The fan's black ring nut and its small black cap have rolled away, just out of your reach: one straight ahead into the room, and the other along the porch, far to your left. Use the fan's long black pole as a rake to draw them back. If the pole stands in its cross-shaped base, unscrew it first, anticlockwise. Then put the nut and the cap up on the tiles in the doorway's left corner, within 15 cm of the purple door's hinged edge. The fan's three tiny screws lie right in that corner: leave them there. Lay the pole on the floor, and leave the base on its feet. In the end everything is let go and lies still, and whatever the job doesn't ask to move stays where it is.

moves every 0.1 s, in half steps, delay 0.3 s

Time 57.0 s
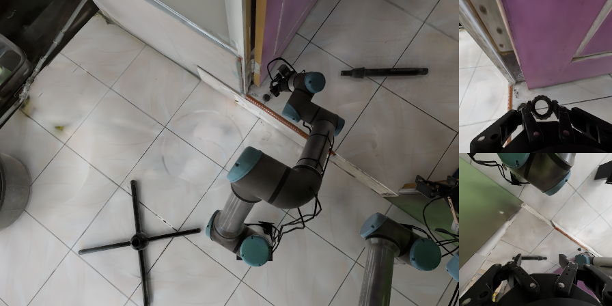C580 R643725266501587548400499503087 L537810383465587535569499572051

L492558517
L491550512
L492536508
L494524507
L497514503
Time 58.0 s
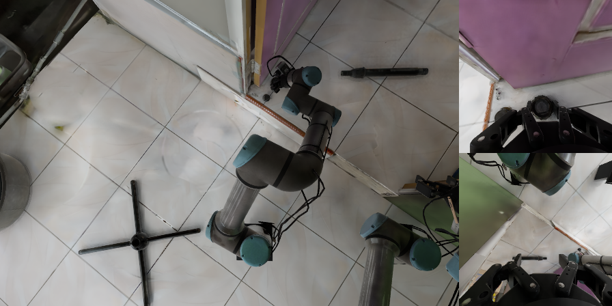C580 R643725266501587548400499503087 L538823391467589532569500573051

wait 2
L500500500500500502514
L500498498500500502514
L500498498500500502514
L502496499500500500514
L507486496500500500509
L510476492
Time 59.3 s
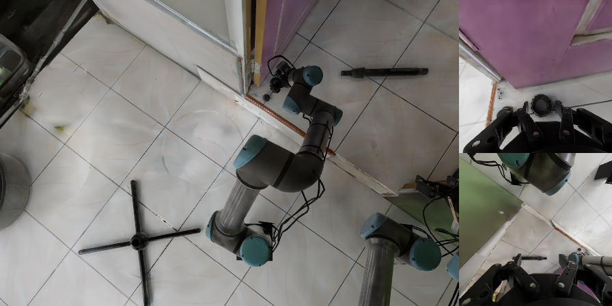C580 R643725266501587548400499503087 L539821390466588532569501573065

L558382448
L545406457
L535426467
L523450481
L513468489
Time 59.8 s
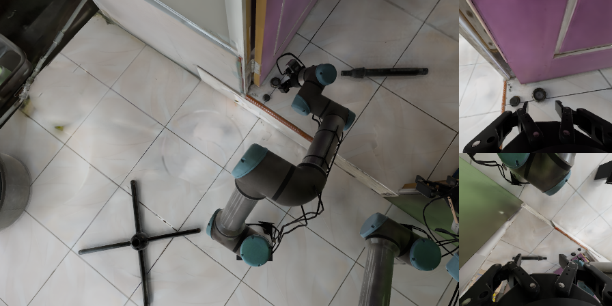C580 R643725266501587548400499503087 L546805383466588532569501573065

L508482494
L505490497
L502492499
L502494500
L502496500
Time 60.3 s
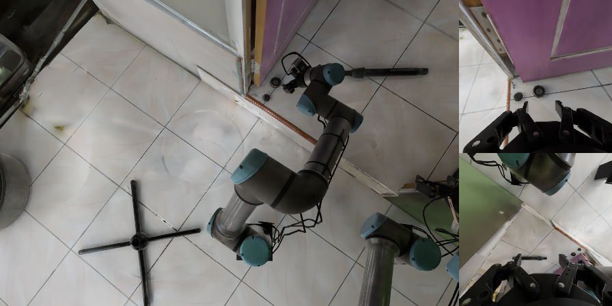C580 R643725266501587548400499503087 L550798380466588531569501573065

hold
hold
hold
hold
hold
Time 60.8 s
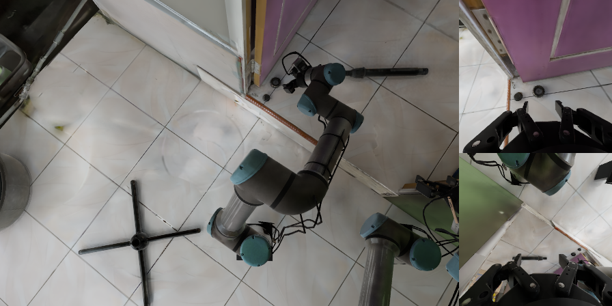C580 R643725266501587548400499503087 L550797380466588532569501573065

hold
hold
hold
hold
hold
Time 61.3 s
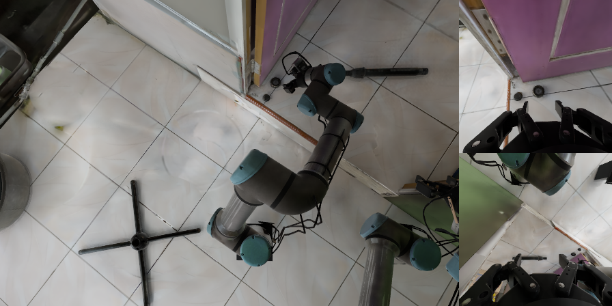C580 R643725266501587548400499503087 L550797380466588532569500573065

hold
hold
hold
hold
hold
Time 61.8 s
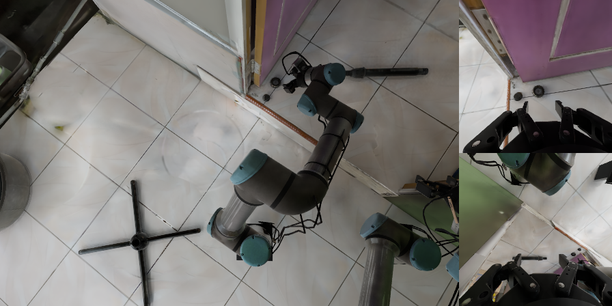C580 R643725266501587548400499503087 L550797380466588532569500573065

done
